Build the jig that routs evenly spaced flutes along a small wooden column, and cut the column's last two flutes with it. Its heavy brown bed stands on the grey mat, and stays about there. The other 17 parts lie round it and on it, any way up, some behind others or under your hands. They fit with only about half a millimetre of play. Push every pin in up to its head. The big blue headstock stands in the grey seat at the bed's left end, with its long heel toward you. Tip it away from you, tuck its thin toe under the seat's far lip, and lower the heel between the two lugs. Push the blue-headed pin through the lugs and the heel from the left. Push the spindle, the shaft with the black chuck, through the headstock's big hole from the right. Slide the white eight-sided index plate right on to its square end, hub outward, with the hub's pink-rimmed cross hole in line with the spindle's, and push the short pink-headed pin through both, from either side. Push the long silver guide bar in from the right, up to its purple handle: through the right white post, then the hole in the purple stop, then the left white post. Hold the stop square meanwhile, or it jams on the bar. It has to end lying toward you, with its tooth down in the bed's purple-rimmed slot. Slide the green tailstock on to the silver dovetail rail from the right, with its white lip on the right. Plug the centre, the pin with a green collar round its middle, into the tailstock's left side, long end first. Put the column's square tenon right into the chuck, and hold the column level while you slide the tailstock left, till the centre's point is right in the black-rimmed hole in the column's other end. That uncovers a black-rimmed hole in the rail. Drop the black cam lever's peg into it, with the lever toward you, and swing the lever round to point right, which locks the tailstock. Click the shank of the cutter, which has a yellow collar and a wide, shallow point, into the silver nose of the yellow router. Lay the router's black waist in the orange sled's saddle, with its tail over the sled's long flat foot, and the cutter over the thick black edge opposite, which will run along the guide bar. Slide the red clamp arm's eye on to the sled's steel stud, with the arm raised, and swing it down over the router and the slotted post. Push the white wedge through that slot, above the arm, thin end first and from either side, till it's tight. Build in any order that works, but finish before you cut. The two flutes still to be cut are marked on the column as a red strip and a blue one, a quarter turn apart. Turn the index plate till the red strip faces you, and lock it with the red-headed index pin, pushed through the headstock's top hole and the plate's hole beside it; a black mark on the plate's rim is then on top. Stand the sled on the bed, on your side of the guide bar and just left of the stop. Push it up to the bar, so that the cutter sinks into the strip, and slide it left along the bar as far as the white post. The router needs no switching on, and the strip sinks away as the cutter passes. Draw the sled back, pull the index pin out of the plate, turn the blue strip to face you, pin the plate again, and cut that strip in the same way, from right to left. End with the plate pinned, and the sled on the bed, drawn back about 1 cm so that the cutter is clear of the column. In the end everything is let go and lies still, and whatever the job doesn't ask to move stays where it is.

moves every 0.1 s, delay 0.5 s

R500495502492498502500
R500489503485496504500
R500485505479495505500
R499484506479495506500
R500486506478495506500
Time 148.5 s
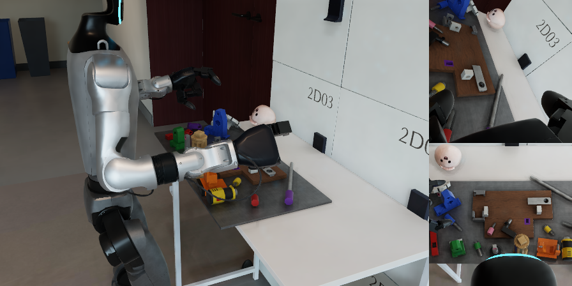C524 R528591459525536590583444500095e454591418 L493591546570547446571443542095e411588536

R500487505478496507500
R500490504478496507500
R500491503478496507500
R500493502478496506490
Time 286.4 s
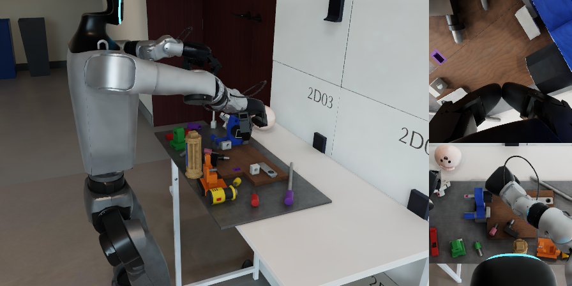C524 R524615517515597479524517595000e490561465 L490582553516599501598484512037e420560555

R498500501
R499500501
hold
L505509504503495495500
L510518507505490490500
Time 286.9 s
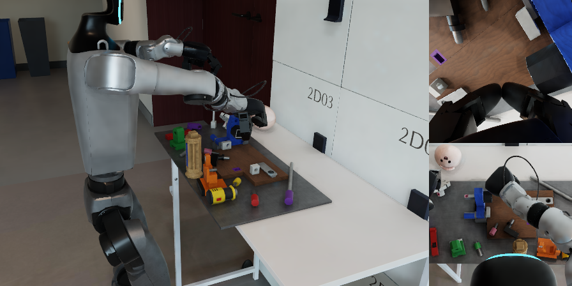C524 R524615517515597479524517595000e490561465 L490582553516599501598484512037e420560555

L513524509507486487500
L512524511508484487500
L512523512509484486500
L512522513509484486500
L512517512509485486500
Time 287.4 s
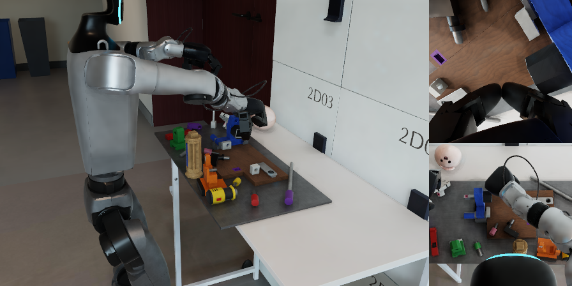C524 R523615517514597479524517595000e490560466 L491583554519598502597481514037e421562554

L512513512509485486500
L512509511509486486500
L512509511509486487500
L512516511509486487500
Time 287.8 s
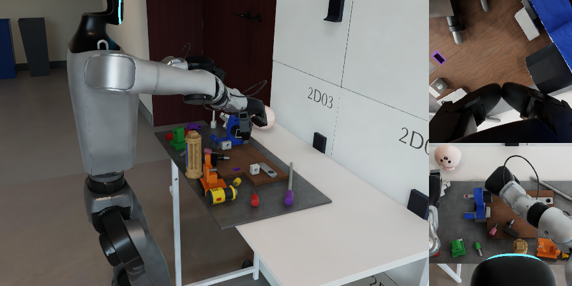C524 R523615517514597479524517595000e489560466 L496592556534593513589464529037e426572550

L511521510508487488500
L508519507506491492500
L505518505504494495500
L505516501504496496500
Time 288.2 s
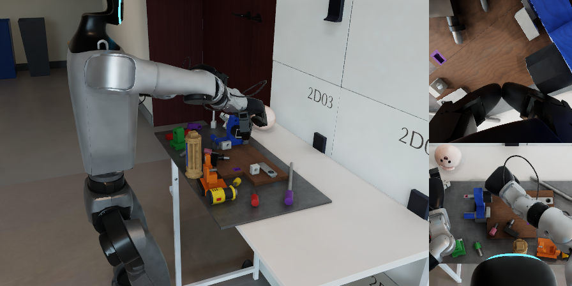C524 R523615517514597479524517595000e489560466 L501597560545585528575447540037e431582543

L506516498503498496500
L506513498502499496500
L506509498502500496500
L507507496501500497500
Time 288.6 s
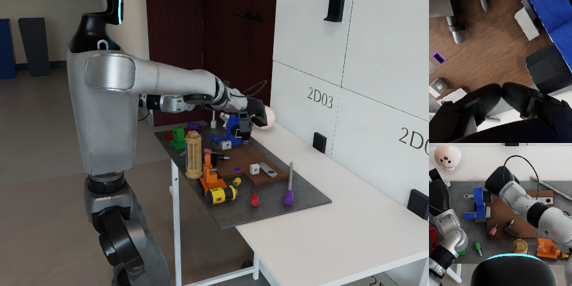C524 R523615517514597479524517595000e489560466 L505603564550576542560435546037e436589534

L508506495502500497500
L509505495502500497500
L508506495501501497500
L507502494501502498500
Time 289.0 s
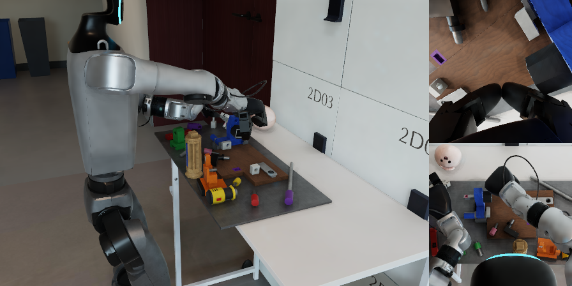C524 R523615517514597479524517595000e489560466 L505609565551572547555431547037e439591530

L507500493501503498500
L508497492501503498500
L508497492500503499500
L508496492500503499500
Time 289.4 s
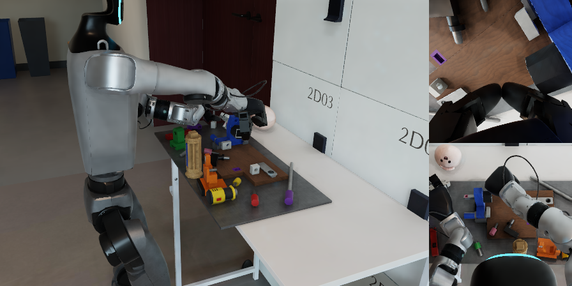C524 R523615517515597479524517595000e489560466 L505612567551570550551429548037e441591527

L508496492500504499500
L506497493501503499500
L504498495
L502498497
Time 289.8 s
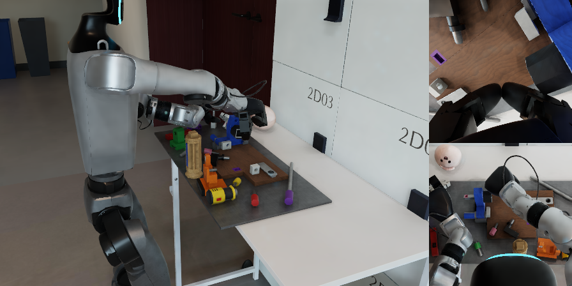C524 R523615517515597479524517595000e489560466 L505613567551570550551428548037e442591527

L501499499
hold
hold
hold
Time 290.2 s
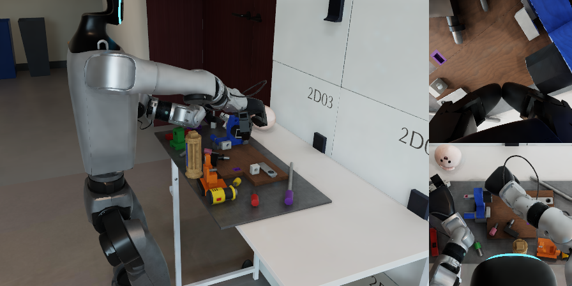C524 R523615517515597479524517595000e489560466 L507612565553569549551428547037e442591526

hold
Le502493513
Le505484524
L499503499e509476530
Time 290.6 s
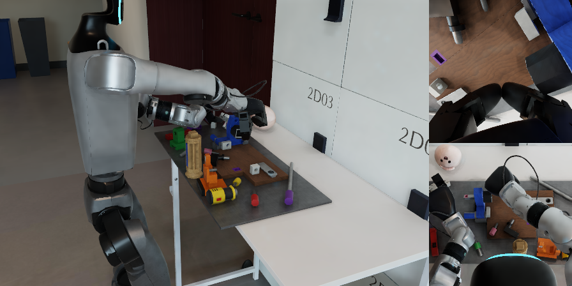C524 R523615517515597479524517595000e489560466 L507612565553569549551428546037e442590527

L498508496497500502500e512473526
L495507499e515469523
L493502506502498502500
L492498510505497502500
L494493512506497501500
L497490512506498500500
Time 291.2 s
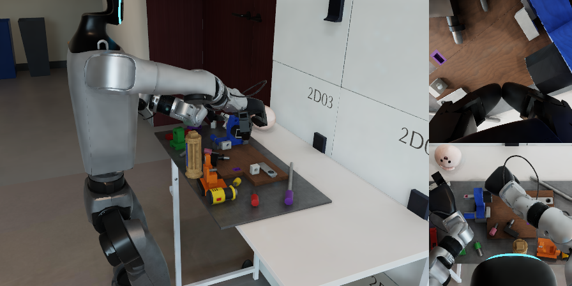C524 R523615517515597479524517595000e489560466 L509611563555569547550427547037e445585533

L498492508504498500500
L499496503
L498500502
hold
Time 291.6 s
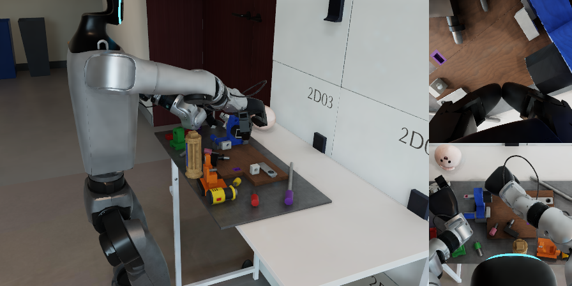C524 R523615517515597479524517595000e489560466 L508614563554571545552430549037e447580537

hold
L503504503
L505507505500501499500
L505508506
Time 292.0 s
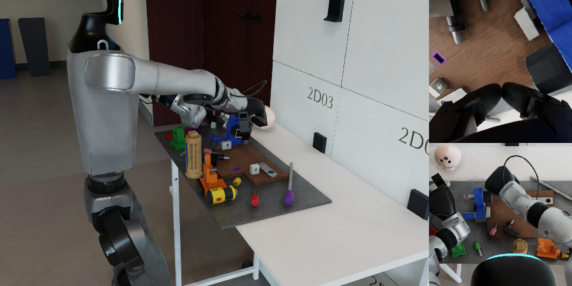C524 R523615517515597479524517595000e489560466 L507612565554569549551427546037e448579538

L505507504
L505507503
L504506503
L504506504
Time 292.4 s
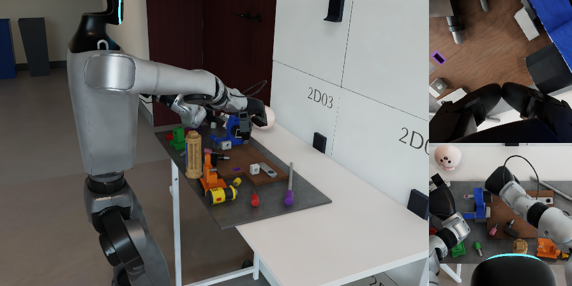C524 R523615517515597479524517595000e489560466 L507612565553569549551428547037e449579537

L504506503
L504506502
L502503503501501501483
L501502501501501501483
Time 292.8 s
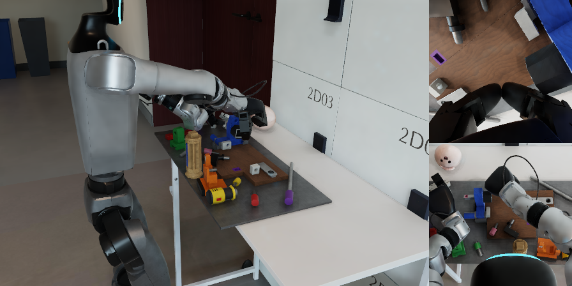C524 R523615517515597479524517595000e489560466 L509615567554569549550427547037e451580535

L501500500501501501487
L501500499501501501495
hold
hold
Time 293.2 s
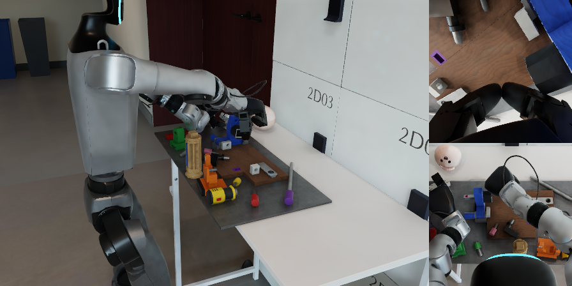C524 R523615517515597479524517595000e489560466 L510617568554569549550427547037e452580532

hold
L500500500500500500476
L500500500500500500476
L500500500500500500485
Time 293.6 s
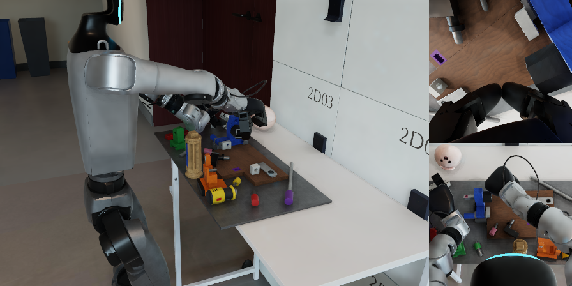C524 R523615517515597479524517595000e489560466 L510617568554568549551427546024e453580531

L500500500500500500494
L500500500500500500494
L500500500500500500494
hold
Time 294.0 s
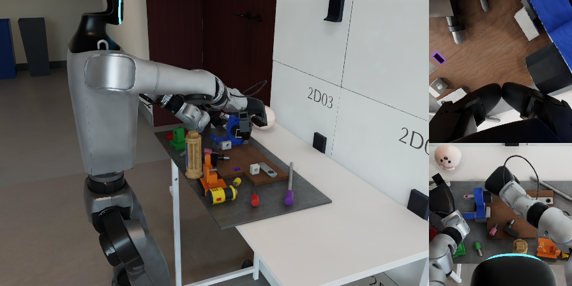C524 R523615517515597479524517595000e489560466 L510617568554569549551427546013e453580531

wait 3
L500490500
L500479500
L499478497502505502494
L500485491504510504494
L500494492504509504494
L500498494502505502494
L500499498
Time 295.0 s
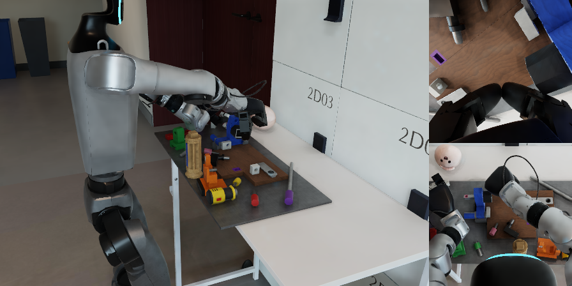C524 R523615517515597479524517595000e489560466 L510615569554568549552427545009e452580533

hold
hold
hold
hold
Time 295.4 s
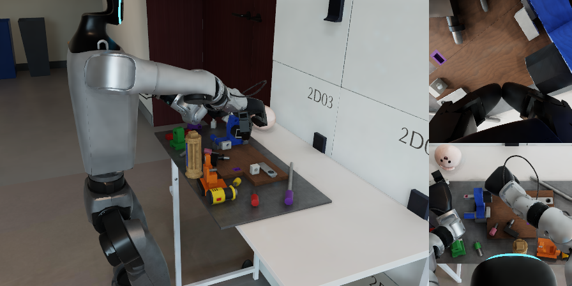C524 R523615517515597479524517595000e489560466 L510611567555569548558428538009e449577539

hold
hold
hold
hold
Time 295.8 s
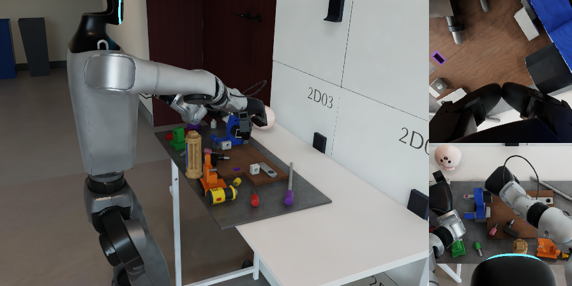C524 R523615517515597479524517595000e489560466 L510611567555569547559428537009e448576540

hold
L499500497504507503494
L497500494508513506494
L496501491510518509494
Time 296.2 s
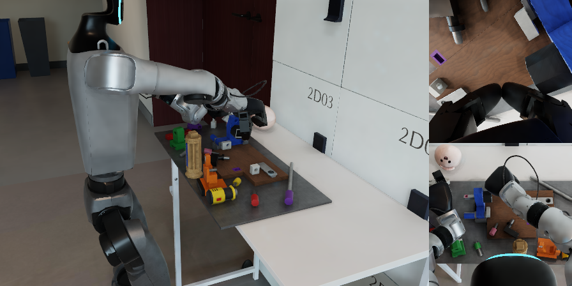C524 R523615517515597479524517595000e489560466 L510610567555569547558428537009e448576540

L497503487509520510494
L497502488509520510494
L499500488510520510494
L498500488510520510494
L498501488510520510494
L497501489510519510494
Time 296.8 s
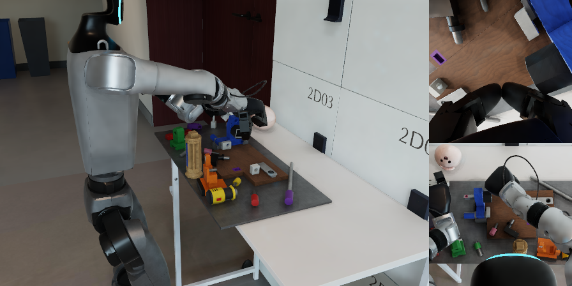C524 R523615517515597479524517595000e489560466 L508610566557568546567429522009e446574543

L497501489510519510494e493490507
L496501490510519510494e493489507
L497500490510519509494
L496502489510519510494
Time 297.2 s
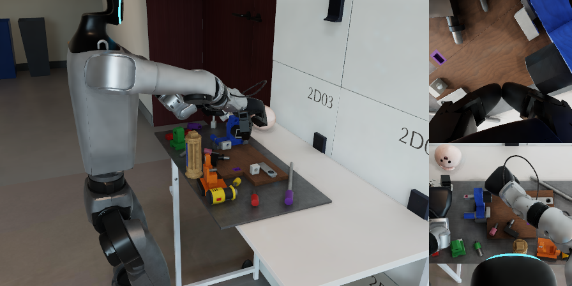C524 R523615517515597479524517595000e489560466 L507609563559569541577436497009e443570547

L496501490510519510494
L495501491510519510494
L495502492510518511494
L495502492510518511494
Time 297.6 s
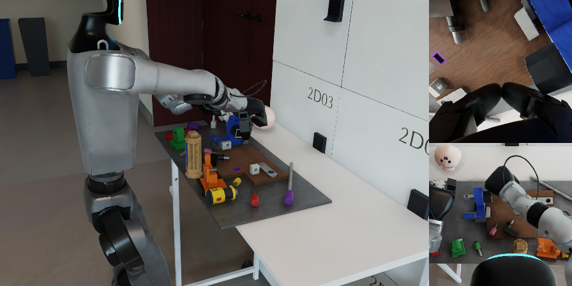C524 R523615517515597479524517595000e489560466 L506609559560571536580449468009e441565550

L495502493510518511494
L494502493510518510494
L494502495511517510494
L494502496511517510494
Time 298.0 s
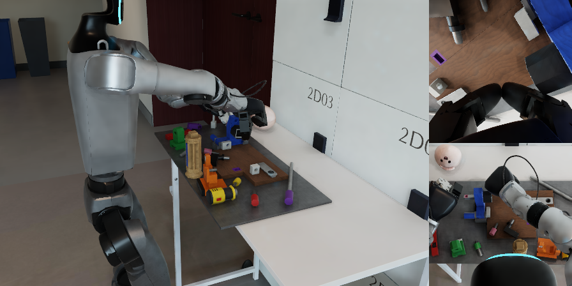C524 R523615517515597479524517595000e489560466 L505608556560573531575460447009e441560552

L495501496511517510494
L495501496511517510494
L495501496511516510494
L498503497507510507494
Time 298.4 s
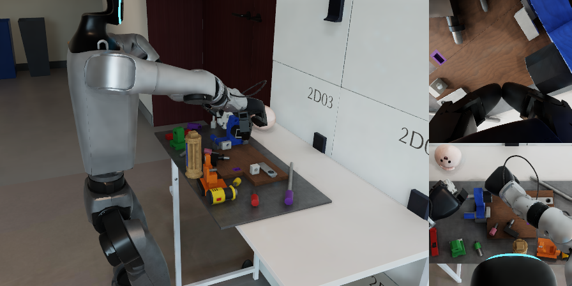C524 R523615517515597479524517595000e489560466 L503608552559577526564476427009e441555552

L500505496504505504494
L503505496
L504504496502500501494
L504503496
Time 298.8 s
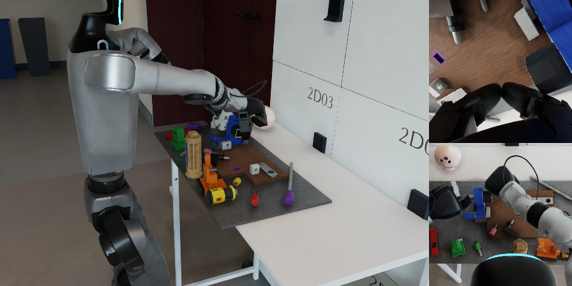C524 R523615517515597479524517595000e489560466 L502608550556580524548492413009e443551552

L503502498
L503501500
L503500501
L503500502
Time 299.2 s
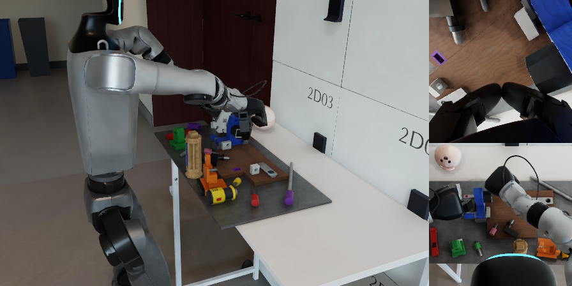C524 R523615517515597479524517595000e489560466 L501609548554581523541499409009e444550552

L502500502
L502500502
L502500503
L501500503
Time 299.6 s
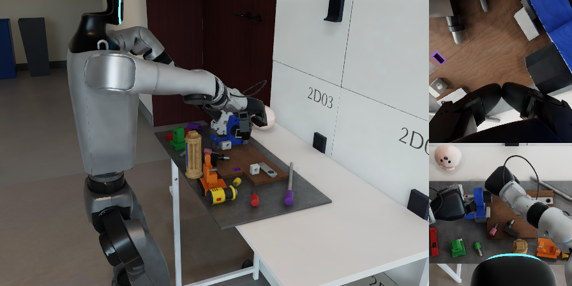C524 R523615517515597479524517595000e489560466 L502610546553581523540500408009e445551551

hold
hold
hold
L501502499501502500494
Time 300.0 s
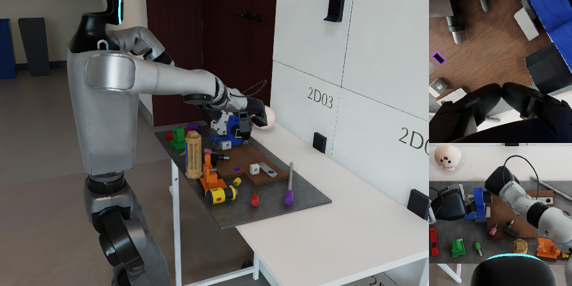C524 R523615517515597479524517595000e489560466 L502610546553581523540500408009e445551551

L503503497502504501494
L503502496502504501494
L501501496501503501494
L501499497
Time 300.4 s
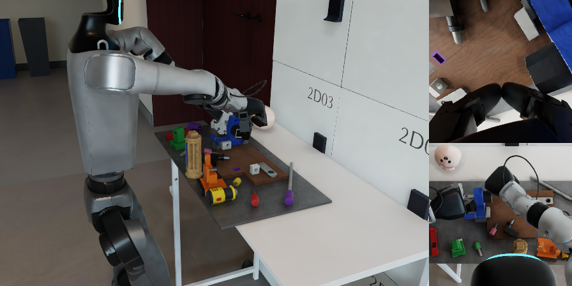C524 R523615517515597479524517595000e489560466 L502610547553581524541500409009e445551551

L502498498
L501497497
L500496497
L499497497
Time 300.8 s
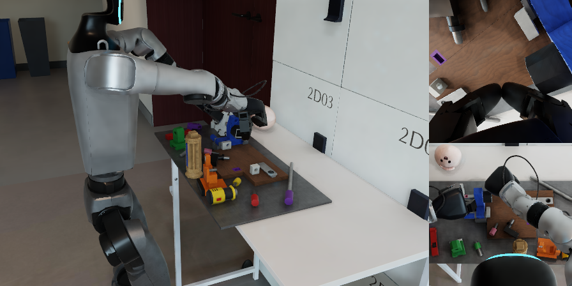C524 R523615517515597479524517595000e489560466 L503611546553581524539502408009e446551550

L499498498
L501499499
L502500499
L503499499
L503499500
L502498499
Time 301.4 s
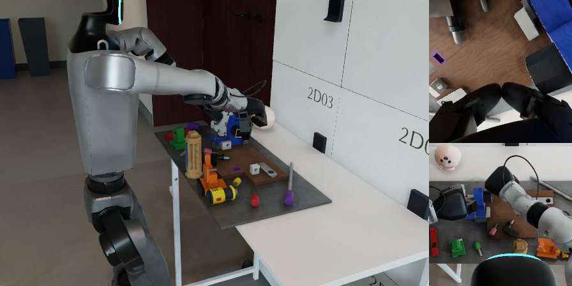C524 R523615517515597479524517595000e489560466 L503611545553582523538502408009e446551551

L501497499
L500497497
L499496497
L500497497
